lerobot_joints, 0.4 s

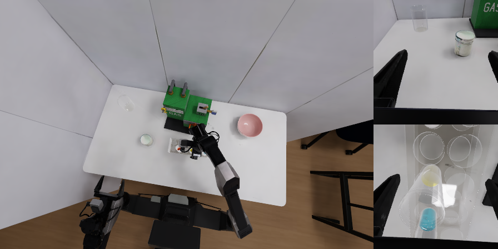R joints 36 141 -134 72 14 -55, 351 -31 75, -2 31 -95, 100 4 -1, 98. L joints -2 1 -2 0 1 1, 124 330 165, 100 -2 -2, -2 -100 -2, 98. Camera 235 -16 952, 27 4 -96, 16 -99 0
{"right_j1.pos": 36.0, "right_j2.pos": 140.5, "right_j3.pos": -133.5, "right_j4.pos": 71.6, "right_j5.pos": 14.2, "right_j6.pos": -55.4, "right_grip.pos": 100, "left_j1.pos": -1.7, "left_j2.pos": 1.2, "left_j3.pos": -1.8, "left_j4.pos": -0.1, "left_j5.pos": 1.1, "left_j6.pos": 1.0, "left_grip.pos": 100}

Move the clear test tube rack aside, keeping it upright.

{"right_j1.pos": 35.9, "right_j2.pos": 139.2, "right_j3.pos": -128.2, "right_j4.pos": 67.4, "right_j5.pos": 13.8, "right_j6.pos": -55.0, "right_grip.pos": 61, "left_j1.pos": -1.7, "left_j2.pos": 1.2, "left_j3.pos": -1.8, "left_j4.pos": -0.1, "left_j5.pos": 1.1, "left_j6.pos": 1.0, "left_grip.pos": 100}
